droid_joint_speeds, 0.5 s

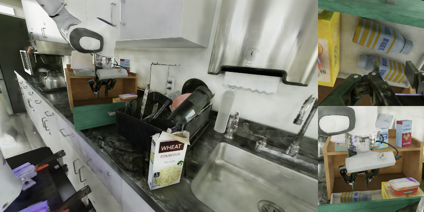R joints 14 -15 0 -149 27 139 -92, 424 160 161, 7 31 -95, -99 9 -4, 42. Camera 91 -488 352, 75 58 -32, 63 -77 9

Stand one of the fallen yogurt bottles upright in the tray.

[0.20, 0.31, 0.05, 0.27, -0.19, -0.08, -1.19, 0.52]
